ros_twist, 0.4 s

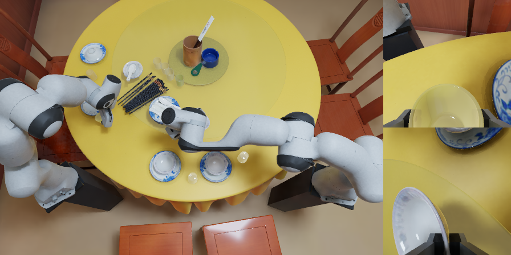R 259 15 127, 24 -32 -92, -54 74 -39, 4. L 329 504 68, -34 45 -83, 89 43 -13, 49. Camera -225 -5 1264, 39 2 -92, 1 -100 -1

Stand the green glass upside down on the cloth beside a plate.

right_twist: {linear: {x: 0.003, y: 0.000, z: -0.003}, angular: {x: 0.00, y: -0.01, z: -0.01}}
right_gripper: {position: 0.000}
left_twist: {linear: {x: -0.016, y: 0.020, z: 0.000}, angular: {x: -0.68, y: -0.09, z: -0.21}}
left_gripper: {position: 0.039}
